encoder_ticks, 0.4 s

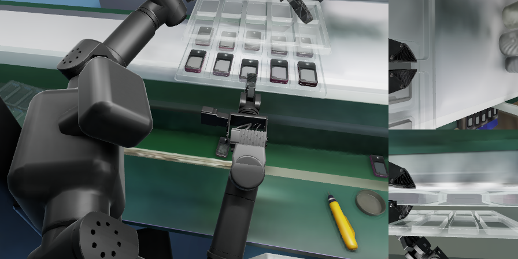R joints -42 -10 50 -103 47 -7 28, 444 268 484, 34 94 0, 1 0 100, 19. L joints -117 44 -81 -47 47 69 -48, 673 427 574, 67 -24 -71, -34 -94 0, 12. Camera 159 -400 1016, 11 67 -73, 99 -17 -1
1569,1937,2613,872,2584,1965,2365,19,717,2544,1128,1514,2581,2833,1497,12

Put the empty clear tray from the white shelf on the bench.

1546,1934,2657,905,2583,1979,2317,0,717,2544,1128,1514,2581,2833,1497,0
